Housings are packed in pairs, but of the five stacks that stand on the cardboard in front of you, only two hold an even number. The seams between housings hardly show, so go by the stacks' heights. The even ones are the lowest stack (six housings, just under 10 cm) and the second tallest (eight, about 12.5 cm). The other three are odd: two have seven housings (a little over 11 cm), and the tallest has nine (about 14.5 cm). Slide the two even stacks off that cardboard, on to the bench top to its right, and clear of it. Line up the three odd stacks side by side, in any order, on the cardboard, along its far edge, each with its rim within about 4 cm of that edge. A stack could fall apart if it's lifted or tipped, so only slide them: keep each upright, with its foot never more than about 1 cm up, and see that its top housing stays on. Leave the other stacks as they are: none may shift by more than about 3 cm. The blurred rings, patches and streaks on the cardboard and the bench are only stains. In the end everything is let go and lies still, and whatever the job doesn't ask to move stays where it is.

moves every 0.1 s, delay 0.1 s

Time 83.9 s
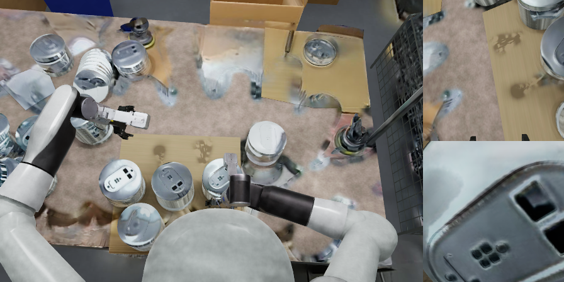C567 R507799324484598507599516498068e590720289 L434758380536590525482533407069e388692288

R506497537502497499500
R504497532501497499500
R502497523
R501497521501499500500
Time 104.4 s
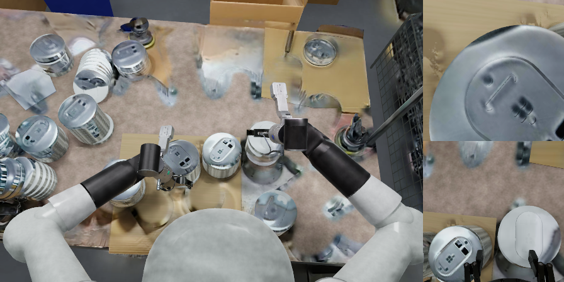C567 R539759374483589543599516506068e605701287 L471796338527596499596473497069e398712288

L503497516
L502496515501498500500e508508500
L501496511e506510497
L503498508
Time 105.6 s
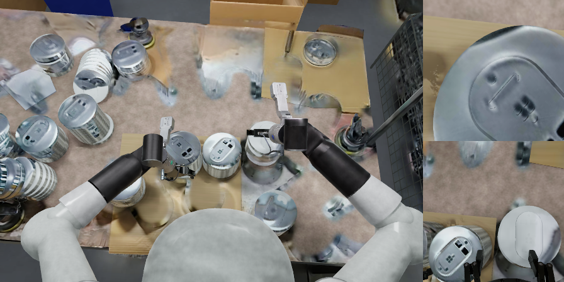C567 R539759374483589543599516506068e605701287 L473796346527596501596473501069e404717289

L500498503
L500498502
L500499502
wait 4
L500496491
L500493483
L499478482505500497500
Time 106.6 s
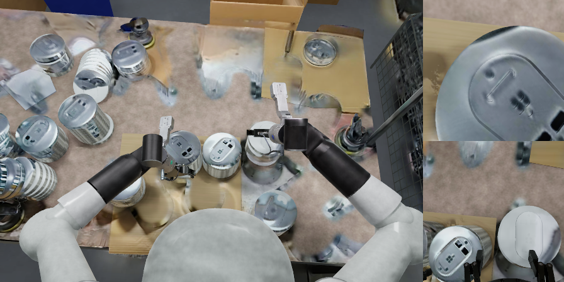C567 R539759374483589543599516506068e605701287 L473794345527596502596473502069e402716288

L498464485510500495500
L496452490513499494500
L496447491514499493500e468491471
L490447492514499494500e470489470
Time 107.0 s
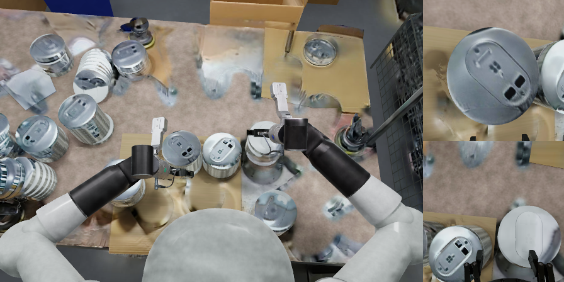C567 R539759374483589543599516506068e605701287 L473774341535591521593465497069e389712278

L484450492513499496500
L476465491509500500500
L471479490506500502500
L469485489504500503500
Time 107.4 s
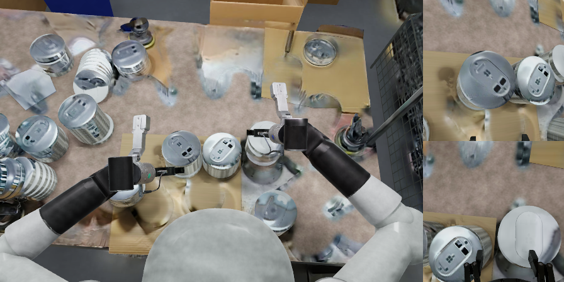C567 R539759374483589543599516506068e605701287 L466759340537586534592463493069e380706269

L467492486502501505500
L466497485500502507500
L465500484500502507500
L476500489500501505500
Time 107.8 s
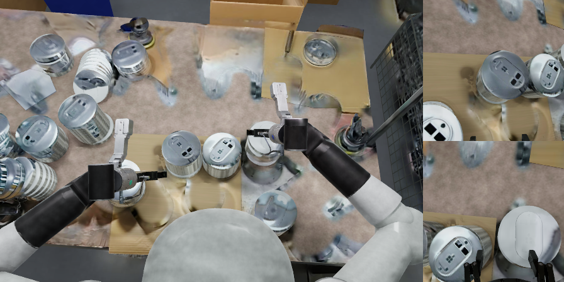C567 R539759374483589543599516506068e605701287 L452754335532587537595470490069e373698260

L476503486498501506500
L473504481496502507500
L467505480496502507500
L477504486497501505500
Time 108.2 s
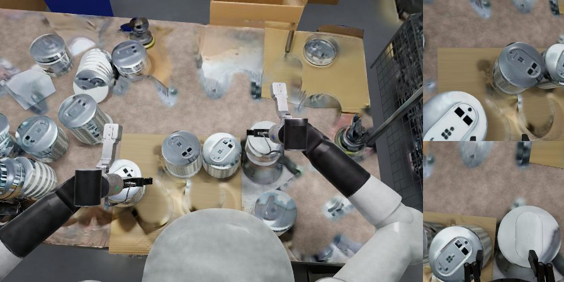C567 R539759374483589543599516506068e605701287 L441754330525590535597478489069e369692253

L478506483496501505500
L478507478495502505500
L476508478495501506500
L481508481496501505500
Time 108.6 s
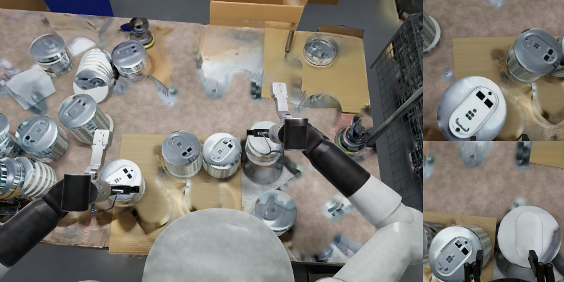C567 R539759374483589543599516506068e605701287 L432756324519593531598484488069e367686247

L489507486496501503500
L492507487496501502500
L493508487497501502500
L493508487497501502500
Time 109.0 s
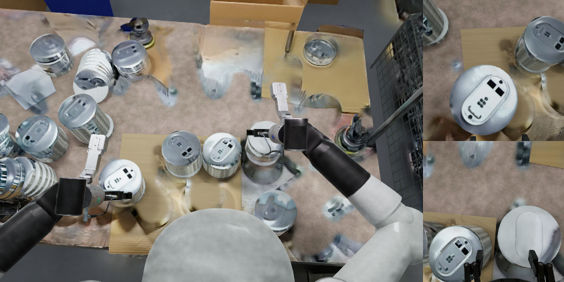C567 R539759374483589543599516506068e605701287 L427757320515595528599488488069e367683244

L495507488496501501500
L495506489497501501500
L496507490497500501500
L496507489497500501500
